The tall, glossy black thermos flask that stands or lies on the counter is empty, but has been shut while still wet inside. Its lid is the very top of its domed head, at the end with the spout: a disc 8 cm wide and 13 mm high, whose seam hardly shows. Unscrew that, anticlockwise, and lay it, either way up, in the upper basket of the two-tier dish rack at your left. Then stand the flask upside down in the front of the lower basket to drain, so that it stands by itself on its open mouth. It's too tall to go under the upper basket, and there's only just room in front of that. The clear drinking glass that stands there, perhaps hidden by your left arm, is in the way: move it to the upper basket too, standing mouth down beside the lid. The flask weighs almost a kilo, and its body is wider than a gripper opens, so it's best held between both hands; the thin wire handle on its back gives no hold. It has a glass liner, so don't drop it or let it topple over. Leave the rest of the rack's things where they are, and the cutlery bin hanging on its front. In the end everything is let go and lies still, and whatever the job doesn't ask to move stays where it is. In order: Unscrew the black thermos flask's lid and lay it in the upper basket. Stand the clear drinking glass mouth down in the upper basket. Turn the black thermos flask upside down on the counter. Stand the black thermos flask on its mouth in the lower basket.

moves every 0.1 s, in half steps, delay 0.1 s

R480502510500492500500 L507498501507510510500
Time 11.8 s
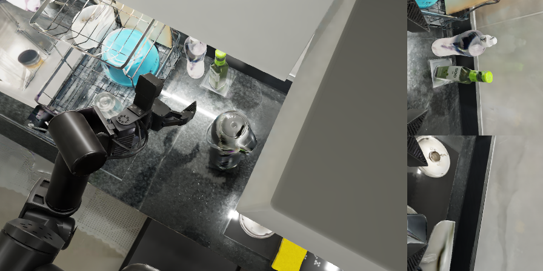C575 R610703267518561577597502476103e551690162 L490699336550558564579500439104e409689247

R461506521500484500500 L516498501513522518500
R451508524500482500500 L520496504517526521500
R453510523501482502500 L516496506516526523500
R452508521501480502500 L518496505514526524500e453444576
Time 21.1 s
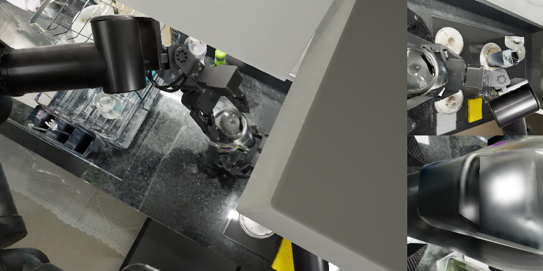C575 R520721303433555549558499581104e561686186 L525675301560574470455501411076e405621301

R499506498 L498504496498474501490
R499506498 L498504496500476500490
R498506496 L498504496498478501490
R498506496 L497504495498478501490
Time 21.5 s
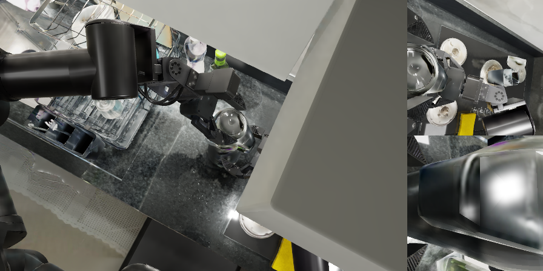C575 R520721303433555549558499581104e561686186 L525675302565574482473501404076e403623300

R499506498 L497504495498480501490
R499506498 L497504495498480501490
R498506496 L497504495498480501490
R499506498 L496504493499482503490
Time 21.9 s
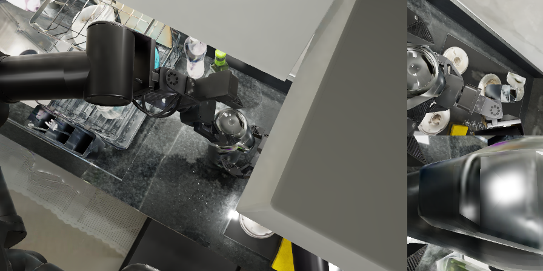C575 R520721303433555549558499581104e561686186 L525675303567574494490501401076e403624300

R499506498 L496504493499482503490
R499506498 L496504493498484501490
R501506497 L498504492498484501490
R501506497 L498504492498482501490
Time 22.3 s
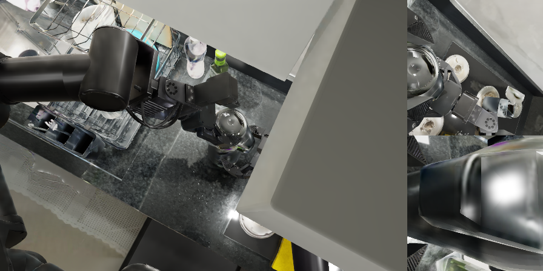C575 R520720303433555549558498581104e561686186 L525675304567574504505501400076e403624299

R501506497 L498504492498482501490
R501506497 L497506490498482501490
R501506497 L497508490498480501490
R501506497 L497508490498480501490e507518501
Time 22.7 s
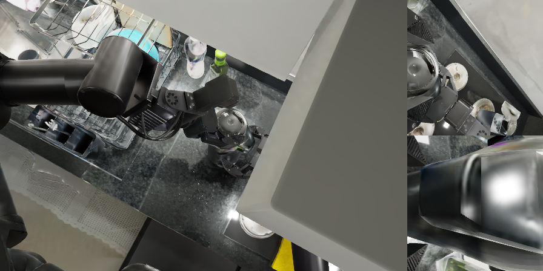C575 R520720303433555549558498581104e561686186 L525675304566573515521501402076e403626299

R501506497 L497508490496480502490e507520501
R501506497 L497508490496480502490
R501506497 L497508488498478501490
R501506497 L497508488498478501490
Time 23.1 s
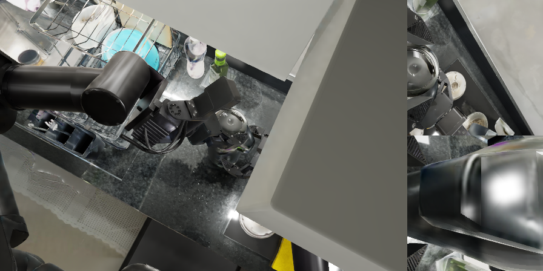C575 R520720303433555549558498581104e561686186 L524674305563573527539501408076e404628300

R501506497 L498508487496478502490
R501506497 L498508487496474502490
R501506497 L498508487498474501490
R501506497 L497508486498474501490
